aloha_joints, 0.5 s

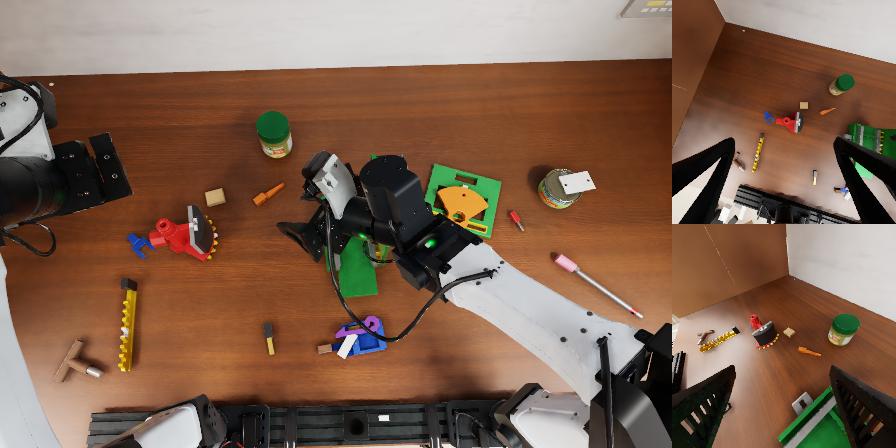R joints 37 90 56 5 -24 -3, 327 82 199, 40 80 -44, 85 -51 -15, 95. L joints 14 82 108 -83 -1 -2, 301 334 351, 52 16 -84, 29 -96 0, 97. Camera 67 31 785, 36 0 -93, -2 -100 -1
[0.252, 1.440, 1.885, -1.445, -0.019, -0.027, 1.00, 0.648, 1.574, 0.984, 0.084, -0.415, -0.055, 0.98]

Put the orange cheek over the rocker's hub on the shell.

[0.252, 1.440, 1.885, -1.445, -0.019, -0.027, 1.00, 0.615, 1.309, 0.865, -0.127, -0.017, 0.162, 0.99]
